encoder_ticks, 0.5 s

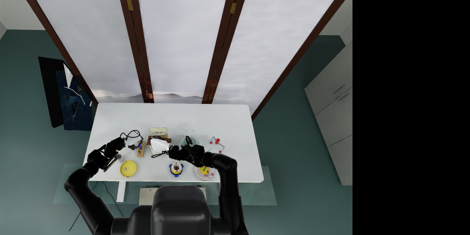R joints 98 -1 -27 68 -131 -11 -6, 467 85 152, 33 2 -95, -3 100 1, 23, tips -53 128 177, -58 175 195, -58 128 143, -77 133 132, -96 140 122. L joints -72 40 7 -66 93 -5 -12, 479 215 81, -17 -30 -94, 83 -56 3, 15, tips 38 119 197, 41 171 209, 43 126 150, 64 130 145, 85 133 139. Camera 22 -6 1269, 49 -1 -87, 0 -100 1
3168,2039,1739,2820,562,1925,1985,23,-53,128,177,-58,175,195,-58,128,143,-77,133,132,-96,140,122,1226,2502,2132,1294,3107,1990,1912,15,38,119,197,41,171,209,43,126,150,64,130,145,85,133,139

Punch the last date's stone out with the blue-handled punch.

3198,2019,1752,2845,577,1935,2000,30,-53,129,177,-58,174,195,-58,128,143,-77,133,132,-96,140,122,1211,2508,2130,1292,3102,1970,1902,0,38,120,197,41,170,209,43,126,150,64,130,145,85,133,139
